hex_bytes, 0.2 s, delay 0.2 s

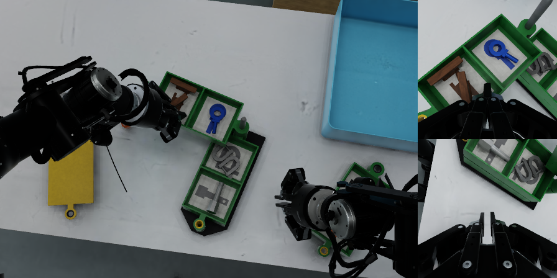R 144 920 117, -27 94 20, -10 -23 97, 12. L -60 914 289, 47 87 15, 39 -5 -92, 0. Camera 1019, 0 97 25, 100 0 0

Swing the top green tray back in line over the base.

6CD7D87DC7CA85B95EC2B7C39407F97B27EB7D2FFF
